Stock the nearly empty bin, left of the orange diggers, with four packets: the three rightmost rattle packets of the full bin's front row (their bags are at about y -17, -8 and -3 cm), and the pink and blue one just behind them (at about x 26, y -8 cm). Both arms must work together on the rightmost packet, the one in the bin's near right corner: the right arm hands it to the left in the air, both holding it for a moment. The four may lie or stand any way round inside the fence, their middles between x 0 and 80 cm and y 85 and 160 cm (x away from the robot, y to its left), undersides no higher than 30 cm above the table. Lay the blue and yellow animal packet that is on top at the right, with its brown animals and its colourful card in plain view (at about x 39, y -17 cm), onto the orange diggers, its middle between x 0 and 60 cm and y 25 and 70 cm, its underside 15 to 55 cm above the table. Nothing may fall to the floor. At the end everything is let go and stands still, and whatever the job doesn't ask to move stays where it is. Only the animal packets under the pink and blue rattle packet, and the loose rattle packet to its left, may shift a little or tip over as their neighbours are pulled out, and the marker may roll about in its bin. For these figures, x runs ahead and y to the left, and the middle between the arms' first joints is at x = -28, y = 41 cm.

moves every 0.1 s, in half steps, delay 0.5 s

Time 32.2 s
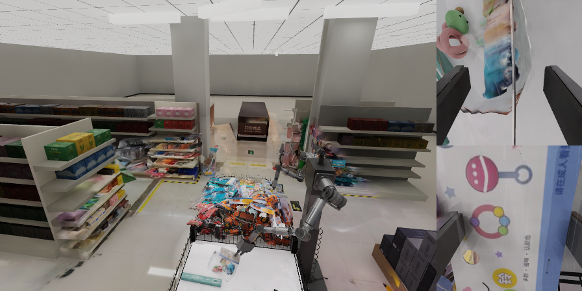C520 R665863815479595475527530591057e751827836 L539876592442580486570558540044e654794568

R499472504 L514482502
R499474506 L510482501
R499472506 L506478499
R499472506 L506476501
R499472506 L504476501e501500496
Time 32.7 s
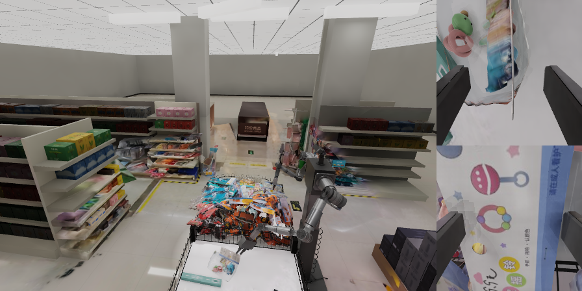C520 R665855816479594475527530591057e747826838 L543870593441580486570559540044e656794564

R499470508 L504476499
R499470508 L505476503
R499472506 L506480501
R499474506 L502478500
R501472508 L500476498
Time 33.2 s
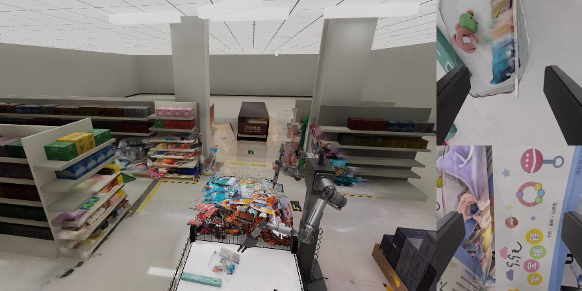C520 R665849817479594475527530591057e743825840 L545864593441580486570559540044e657793561

R501472508e489486522 L500476500
R501472508e490484526 L500474500
R502472512 L498474498
R499472510 L498474498
R499474508 L500476500
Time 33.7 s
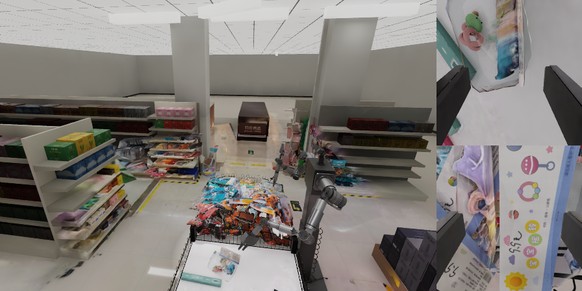C520 R666841819479594475527531591057e739823843 L546859594442580486570558540044e657791559

R501474506e492482527 L500476500
R501472506e493478533 L498474500
R502472514 L498474498
R502472512 L498474500
R501472508 L500474498
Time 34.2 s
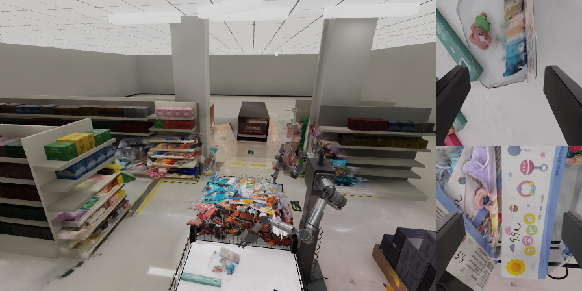C520 R666834820479594475527530592057e735820847 L546853594442580486570558540044e656789558

R499472508e495474535 L500474500
R499472508e498470543 L498476500
R504474514 L498476500
R501474510 L500474498
R499472508e494472531 L500474498
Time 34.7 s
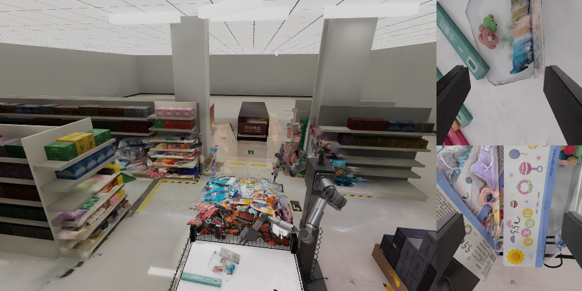C520 R667827822479594475527530591056e732816853 L546847594442580486570558540044e655786557

R501470508e500466538 L498474500
R504472514 L498474500
R502472512 L498474500
R499474508e498470529 L498476500
R499486504e506476525 L500486500
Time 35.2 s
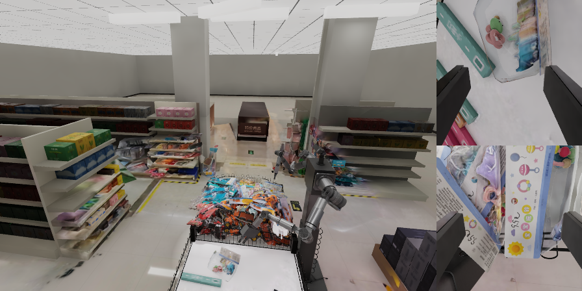C520 R668820823478594474526531591056e729810859 L546840593442580486570558540044e654784556

R501496508 L500494498
hold
hold
hold
hold
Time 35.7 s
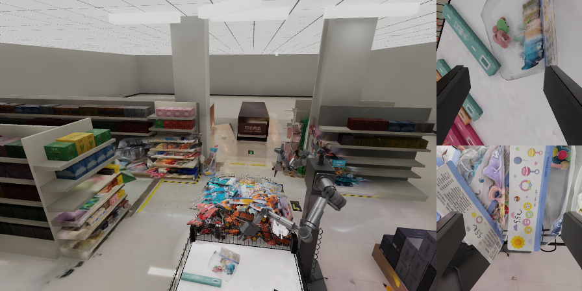C520 R668814826478594475526530592056e728804865 L546835594442580486570558540044e653781555

R498512498500500500506
R498524498500500500506
R502528498e536500511
R502530498e538498513
R502530502500500500500
R502530498
R504522499
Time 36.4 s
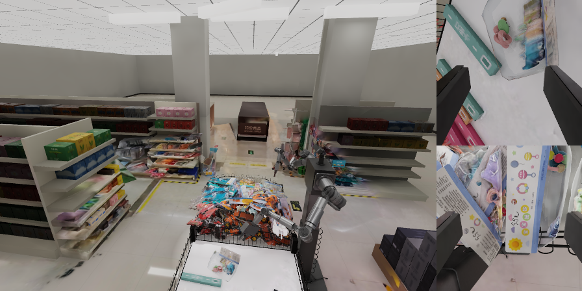C520 R667815826477594475526530592062e730803866 L546835593442580486570558540044e653781555

R502522498500502500506
R500526498500502500506
R502528498
R501530496
R501530496498500500500
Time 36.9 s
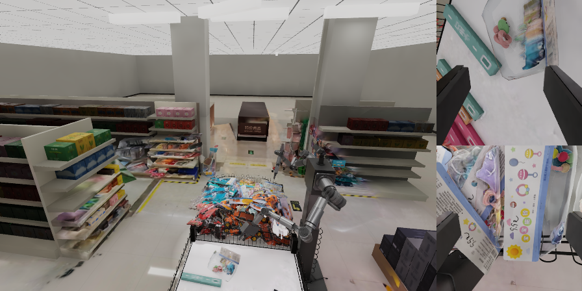C520 R667822825477594474526531591062e737805867 L546835593442580486570558540044e653781555

R502530498
R504522497
R502522498500500500507
R500526498500500502507
R502530498
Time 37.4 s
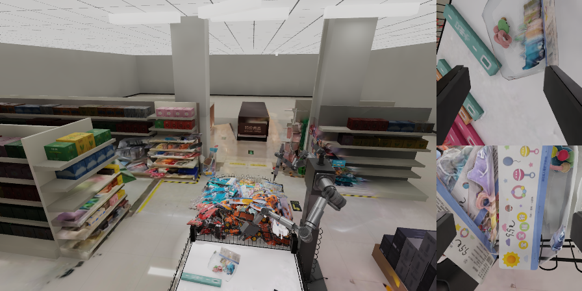C520 R667829824476594475527532591067e742806866 L546835593442580486570558540044e653781555

R501530496
R501526496
R501524496
R502522498
R502514498
